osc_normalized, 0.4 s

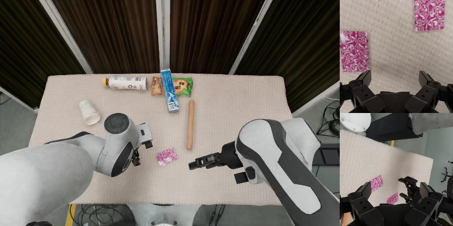R 324 -94 232, -18 68 -71, -18 68 71, 85. L 400 156 43, -1 -1 -100, -92 -39 1, 85. Camera 214 4 914, 39 1 -92, 6 -100 1

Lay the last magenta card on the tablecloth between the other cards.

[0.000, 0.000, 0.000, 0.000, 0.000, 0.000, -1.00, 0.188, 0.008, 0.007, 0.002, 0.001, 0.004, -1.00]
